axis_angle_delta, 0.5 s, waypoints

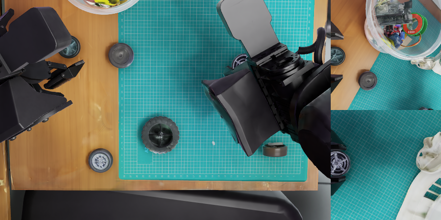R 438 -131 14, 15 9 -99, 50 -86 0, 39. L 464 139 42, 25 -43 -87, -87 -50 0, 55. Camera 453 6 712, -12 -2 -99, 1 -100 2

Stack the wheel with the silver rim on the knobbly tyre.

right position: 0.1 -0.3 0.0; rotation: -0.86 -0.49 -0.15 0.3; gripper: 2.6
left position: 0.2 0.0 0.2; rotation: 0.10 -0.83 -0.55 0.1; gripper: 5.4
